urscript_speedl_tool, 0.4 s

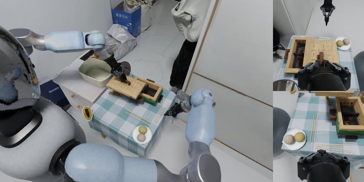R 169 888 525, -45 87 23, 45 0 89, 1. L -70 780 701, 50 82 -27, -46 -1 -89, 14. Camera 1001, 0 78 62, 100 0 0

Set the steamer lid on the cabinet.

speedl(in_tool([0.000, 0.000, 0.000, 0.00, 0.00, 0.00]), a=5) # right
rq_move(250) # right
speedl(in_tool([-0.099, 0.063, -0.079, 0.00, 0.00, 0.00]), a=5) # left
rq_move(255) # left
